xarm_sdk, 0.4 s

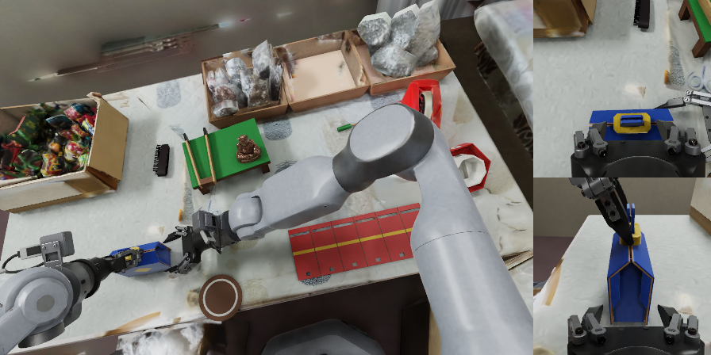R 420 258 30, 9 86 -49, 99 -11 0, 75. L 422 312 122, 44 -5 -90, -11 -99 1, 69. Camera 137 -56 851, 45 0 -89, -27 -95 -14
right.set_servo_cartesian([420.2, 257.5, 30.5, 179.4, -60.4, 84.4])
right.set_gripper_position(706)
left.set_servo_cartesian([422.1, 311.5, 122.1, 179.5, -26.1, -6.0])
left.set_gripper_position(649)

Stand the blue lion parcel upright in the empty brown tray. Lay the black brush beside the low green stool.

right.set_servo_cartesian([419.4, 255.8, 27.3, 179.4, -59.9, 84.4])
right.set_gripper_position(709)
left.set_servo_cartesian([424.2, 311.5, 129.5, 179.4, -26.0, -5.9])
left.set_gripper_position(659)
